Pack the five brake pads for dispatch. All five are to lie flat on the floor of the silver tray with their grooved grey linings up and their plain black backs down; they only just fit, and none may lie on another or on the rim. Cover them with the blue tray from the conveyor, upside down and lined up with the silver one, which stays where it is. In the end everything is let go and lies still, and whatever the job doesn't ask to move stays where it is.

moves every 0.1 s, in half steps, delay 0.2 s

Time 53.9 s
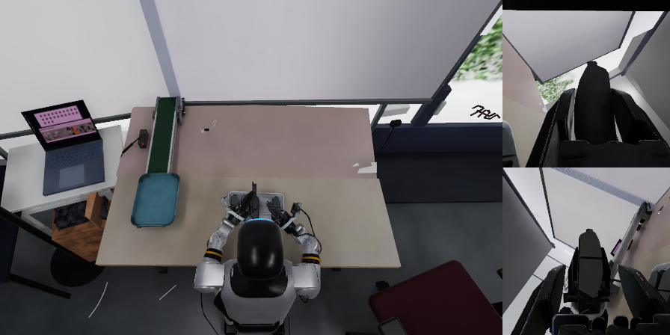C558 R510759378432463564500586550055e545771306 L499754387557459572501414450037e458769310

hold
R481496505500500500492
R463494508498502501492
R453494514497502500495
R453494514
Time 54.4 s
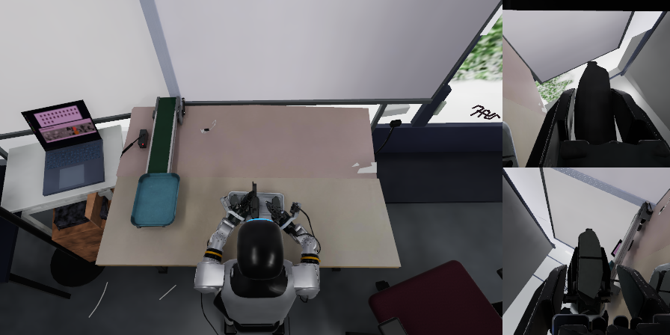C558 R507758378433462564499587550048e544771306 L499754387557459572501414450037e458769310

R459496512
R463496508
R478498504
R488500501
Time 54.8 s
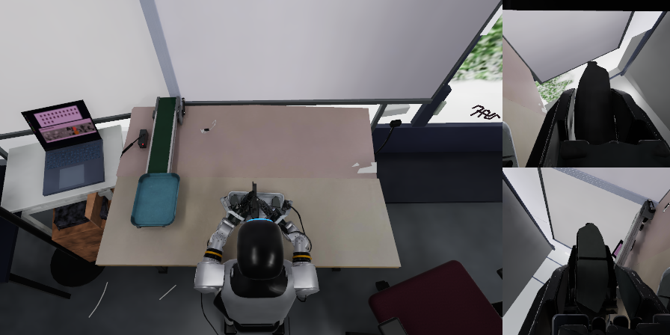C558 R500757381434463565500587549048e539771307 L499754387557459572501414450037e458769310

R496500501500500500473
R496500501500500500473
R496500501500500500485
R496500501500500500488
